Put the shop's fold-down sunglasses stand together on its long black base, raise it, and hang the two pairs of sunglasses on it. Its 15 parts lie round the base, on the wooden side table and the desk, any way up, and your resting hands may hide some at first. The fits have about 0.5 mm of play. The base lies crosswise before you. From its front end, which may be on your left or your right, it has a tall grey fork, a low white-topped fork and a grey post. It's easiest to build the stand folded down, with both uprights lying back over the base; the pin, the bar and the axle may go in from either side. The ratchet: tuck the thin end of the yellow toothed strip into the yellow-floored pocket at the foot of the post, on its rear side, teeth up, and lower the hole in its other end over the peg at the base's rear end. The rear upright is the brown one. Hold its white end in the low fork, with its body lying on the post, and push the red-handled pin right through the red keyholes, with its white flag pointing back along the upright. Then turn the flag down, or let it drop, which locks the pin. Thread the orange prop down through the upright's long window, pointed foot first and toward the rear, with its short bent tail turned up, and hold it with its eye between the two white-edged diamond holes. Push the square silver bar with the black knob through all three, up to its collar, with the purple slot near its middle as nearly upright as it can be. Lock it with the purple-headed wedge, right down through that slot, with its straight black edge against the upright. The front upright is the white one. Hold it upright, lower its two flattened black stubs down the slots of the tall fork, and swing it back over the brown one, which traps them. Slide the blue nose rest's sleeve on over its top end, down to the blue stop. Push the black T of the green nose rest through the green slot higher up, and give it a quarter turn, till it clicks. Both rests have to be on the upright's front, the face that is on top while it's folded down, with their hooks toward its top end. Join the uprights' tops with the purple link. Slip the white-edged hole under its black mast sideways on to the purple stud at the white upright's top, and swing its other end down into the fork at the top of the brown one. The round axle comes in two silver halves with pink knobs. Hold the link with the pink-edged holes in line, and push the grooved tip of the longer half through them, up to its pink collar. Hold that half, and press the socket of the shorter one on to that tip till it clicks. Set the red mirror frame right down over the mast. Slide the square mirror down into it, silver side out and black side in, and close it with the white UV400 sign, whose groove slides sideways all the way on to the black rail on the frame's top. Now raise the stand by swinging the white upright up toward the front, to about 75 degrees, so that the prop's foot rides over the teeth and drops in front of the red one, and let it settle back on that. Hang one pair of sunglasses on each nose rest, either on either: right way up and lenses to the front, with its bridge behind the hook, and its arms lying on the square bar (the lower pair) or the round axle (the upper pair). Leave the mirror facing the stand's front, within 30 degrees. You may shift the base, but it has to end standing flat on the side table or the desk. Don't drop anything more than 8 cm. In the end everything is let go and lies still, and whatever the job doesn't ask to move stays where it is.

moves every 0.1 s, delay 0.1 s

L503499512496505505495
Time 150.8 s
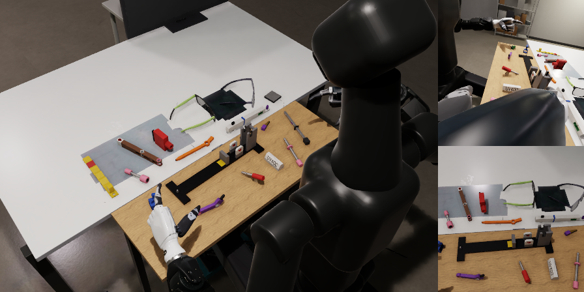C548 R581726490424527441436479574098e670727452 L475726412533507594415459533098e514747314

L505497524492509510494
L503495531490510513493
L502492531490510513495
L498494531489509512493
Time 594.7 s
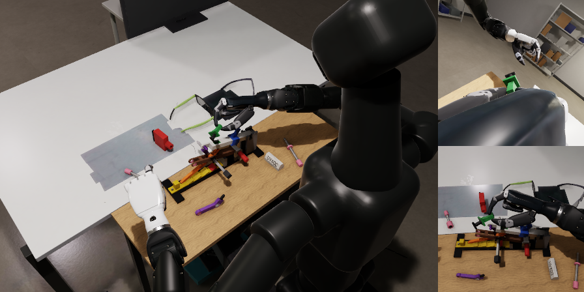C548 R499707452453523415421447529010e604711489 L459712412493546589456419538036e486723303

L490521466499492488500e534507477
L491521465499492488500e537507478
L491520463500491488500
L492519464499491489500
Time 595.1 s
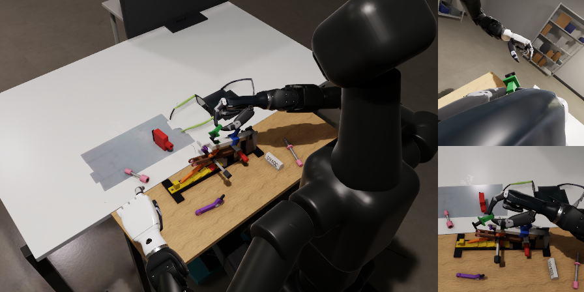C548 R499707452453523415421447529010e604711489 L456718400491547588441427533036e495723295

L495514474499494493500
L497511478500495495500
L497509480500495495500e522503492
L497509480500495495500e522503493
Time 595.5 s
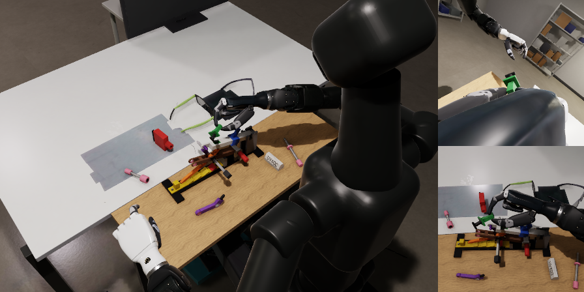C548 R499707452453523415421447529010e604711489 L454721392489548587434431530036e503722290

L498507483501496495500
L499506486500496496500
L499505489500497497500
L499504491500497497500
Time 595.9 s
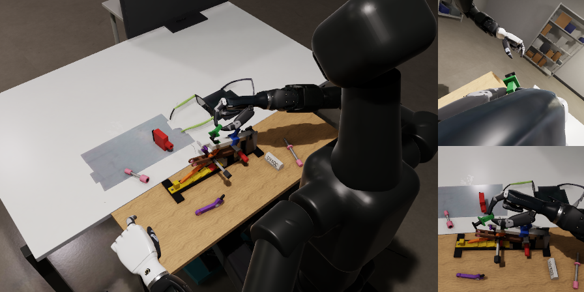C548 R499707452453523415421447529010e604711489 L454723388488549587431433527036e507722288

L499503491500498498500
L499503491500498498500
L499503491501498498500e511503499
L499503493501498498500e510505500
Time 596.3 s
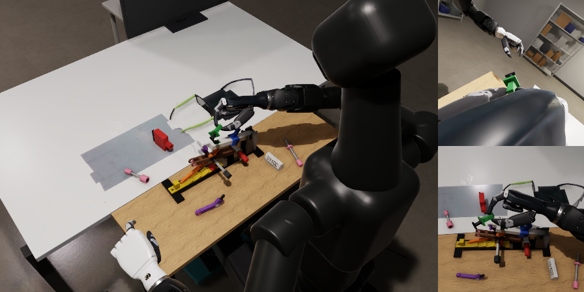C548 R499707452453523415421447529010e604711489 L454724385487549586429434526036e509721287

L499503496
L500502498
hold
hold
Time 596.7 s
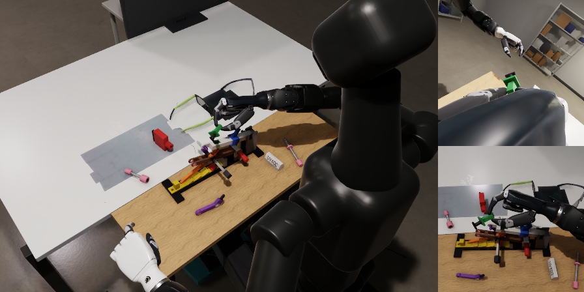C548 R499707452453523415421447529010e604711489 L453724384486548586428435525037e511722287

hold
hold
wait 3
R501498493506496499494
R503496486513492499494
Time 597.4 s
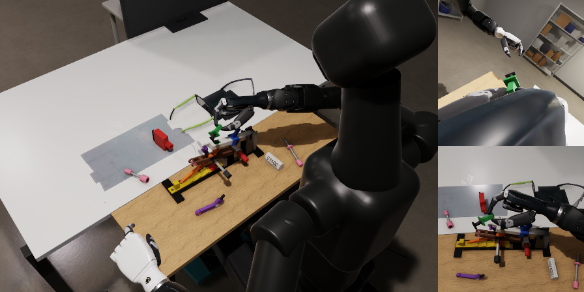C548 R499707451454525415420447527010e603709490 L453724384486548587428435525037e511722287

R503494485518490499494
R503493486519490499494
R502496489519492499494
R502498491519492499494
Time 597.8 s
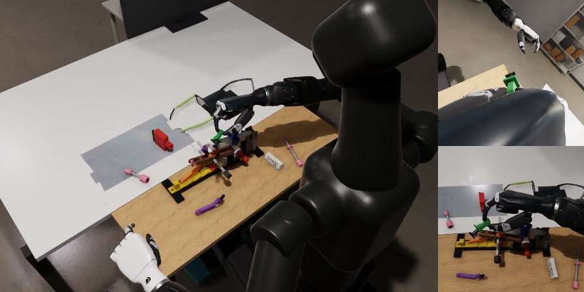C548 R501707445467549420416445501010e599700493 L453724384486548587428435525037e511722287

R502501495519493498494
R501502497519494498494
R501503501519496497494
R501505503519497497494
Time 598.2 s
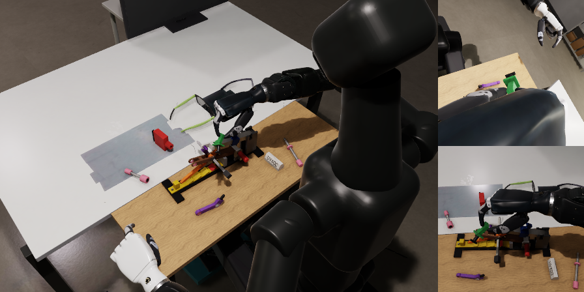C548 R501709445474567431415450483010e596692494 L453724384486548587428435525037e511722287

R500505507520498497494
R500506510520499497495
R499506513520500496495
R499507514519501496495
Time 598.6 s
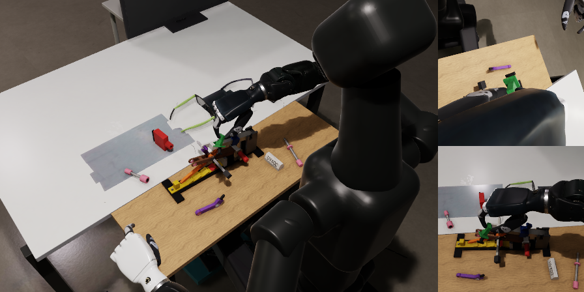C548 R502714450479586454413462469010e593682495 L453724384486548587428435525037e511722287

R498507517519502496495
R499507519519503496495
R499506522519504496495e493488498
R499505522519505496495e492490498
